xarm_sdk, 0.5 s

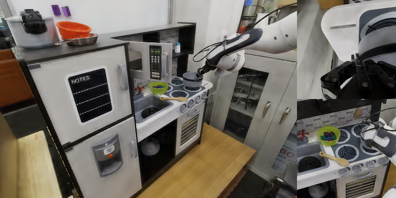R 760 -453 67, 65 -12 -75, 17 99 0, 8. Camera 234 444 468, 66 -57 -50, -67 -74 -4
arm.set_servo_cartesian([759.8, -452.6, 67.0, -179.8, 41.6, 170.2])
arm.set_gripper_position(79)

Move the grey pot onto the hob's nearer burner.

arm.set_servo_cartesian([759.1, -448.8, 52.1, -180.1, 41.6, 170.5])
arm.set_gripper_position(3)
